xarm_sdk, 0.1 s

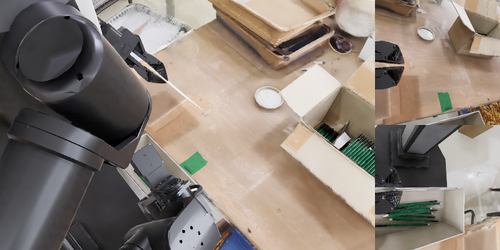R 64 -173 44, 2 57 -82, 100 -4 0, 5. L 282 10 157, 41 -61 -68, -85 1 -52, 2. Camera -91 -473 803, 40 42 -81, 73 -69 0
right.set_servo_cartesian([64.5, -173.5, 44.3, -179.7, -35.1, 87.8])
right.set_gripper_position(42)
left.set_servo_cartesian([282.4, 9.5, 157.2, -142.6, -30.7, -112.3])
left.set_gripper_position(20)

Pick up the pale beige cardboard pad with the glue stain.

right.set_servo_cartesian([75.9, -173.6, 93.3, -179.8, -35.0, 87.9])
right.set_gripper_position(16)
left.set_servo_cartesian([282.5, 75.5, 127.6, -127.9, -23.5, -119.0])
left.set_gripper_position(0)
